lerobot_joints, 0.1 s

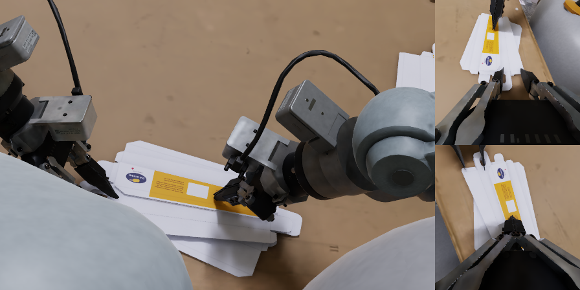R joints 17 67 -97 96 82 -21 15, 374 64 19, 17 44 -88, 93 -36 0, 0. L joints 12 -37 58 -66 -37 -14 65, 342 196 22, -24 -71 -66, -97 12 23, 35. Camera -50 191 844, 51 -12 -85, 7 -98 18
{"right_j1.pos": 16.5, "right_j2.pos": 67.2, "right_j3.pos": -96.5, "right_j4.pos": 96.0, "right_j5.pos": 82.5, "right_j6.pos": -21.3, "right_j7.pos": 14.7, "right_grip.pos": 0, "left_j1.pos": 11.5, "left_j2.pos": -37.0, "left_j3.pos": 57.5, "left_j4.pos": -66.4, "left_j5.pos": -37.1, "left_j6.pos": -13.7, "left_j7.pos": 65.3, "left_grip.pos": 38}

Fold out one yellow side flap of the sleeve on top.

{"right_j1.pos": 17.3, "right_j2.pos": 66.1, "right_j3.pos": -96.5, "right_j4.pos": 99.3, "right_j5.pos": 83.3, "right_j6.pos": -22.2, "right_j7.pos": 17.1, "right_grip.pos": 0, "left_j1.pos": 11.7, "left_j2.pos": -32.8, "left_j3.pos": 57.3, "left_j4.pos": -72.1, "left_j5.pos": -35.2, "left_j6.pos": -13.8, "left_j7.pos": 61.2, "left_grip.pos": 33}
